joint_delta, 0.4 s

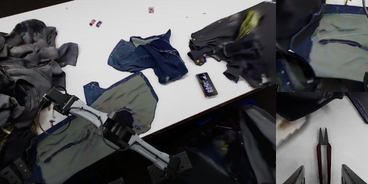R joints 41 154 138 -34 0 0, 504 263 43, 48 42 -77, 65 -76 0, 41. L joints 56 78 86 -78 14 33, 189 378 250, 39 13 -91, 35 -94 1, 98. Camera 77 -30 826, 40 -15 -90, -35 -94 0

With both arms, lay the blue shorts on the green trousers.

R481360362597509507501
